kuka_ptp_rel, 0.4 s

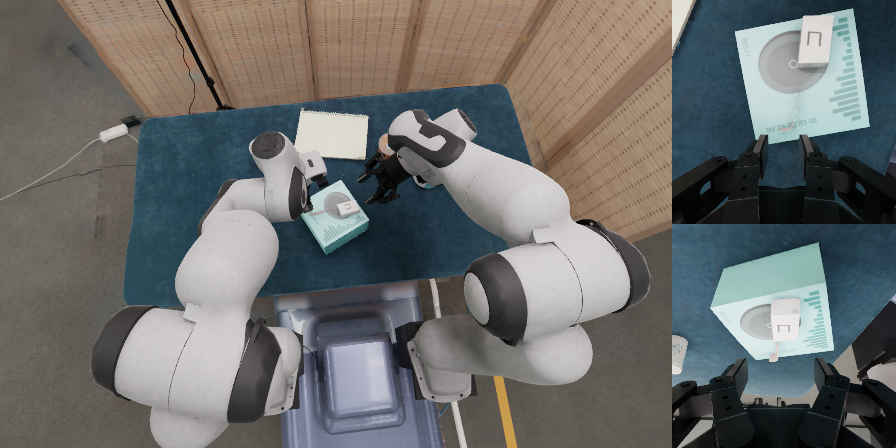R joints 0 -3 8 -142 52 123 4, 424 -63 212, -12 65 -75, -98 -21 -3, 58. L joints 3 -14 -21 -152 -20 142 25, 410 109 201, 6 -14 -99, -95 -32 -1, 28. Camera -2 40 1146, 33 -1 -94, -6 -100 -1

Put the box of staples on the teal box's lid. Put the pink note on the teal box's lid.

R: PTP_REL {A1 0.04, A2 0.30, A3 0.00, A4 0.29, A5 -0.20, A6 -0.14, A7 0.27}
R: GRIP(58.1)
L: PTP_REL {A1 0.12, A2 0.18, A3 -0.26, A4 0.00, A5 -0.03, A6 0.19, A7 -0.08}
L: GRIP(27.6)
